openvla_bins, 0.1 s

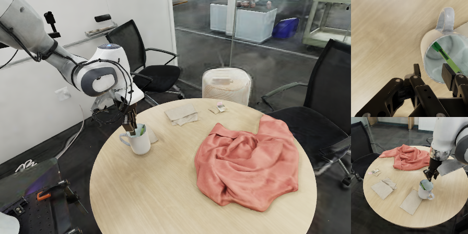R -171 51 866, 8 78 62, 1 -62 78, 37. Camera 722, -9 -78 -62

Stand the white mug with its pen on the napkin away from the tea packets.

128 131 130 128 128 128 105
